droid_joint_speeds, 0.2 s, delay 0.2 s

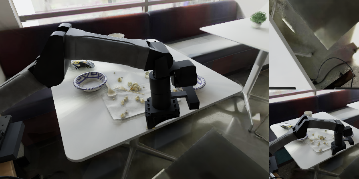R joints -12 151 139 -71 0 8, 481 -96 13, 12 -3 -99, -33 -94 -1, 9. Camera 318 -465 443, 24 78 -58, 95 -31 -2

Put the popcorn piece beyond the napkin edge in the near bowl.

[0.08, -0.54, -0.35, 0.13, 0.01, 0.04, 0.93]
